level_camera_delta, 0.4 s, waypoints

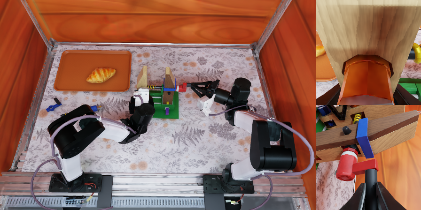R 170 763 502, -87 12 47, -1 -97 24, 14. L -44 838 506, 2 25 97, 100 0 -2, 42. Camera 957, 2 88 48, 100 -3 0

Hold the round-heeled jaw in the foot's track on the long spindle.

R500500499501501500486 L513501500499500500458
